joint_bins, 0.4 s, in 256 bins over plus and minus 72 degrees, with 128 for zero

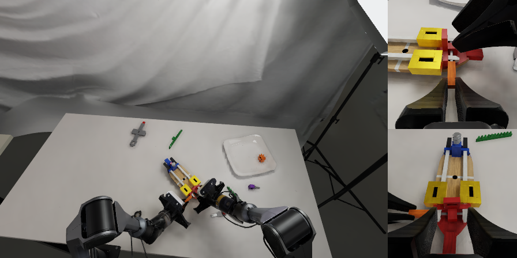R joints 32 100 -29 -29 -31 13, 287 -53 68, 51 62 -60, 78 -63 1, 39. L joints -63 111 -28 -31 -46 10, 241 6 39, 68 -50 -53, -62 -78 -5, 10. Camera -70 -37 919, 64 3 -77, 9 -100 3

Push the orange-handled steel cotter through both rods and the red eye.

129 131 124 130 128 127 101 128 128 128 128 128 128 0
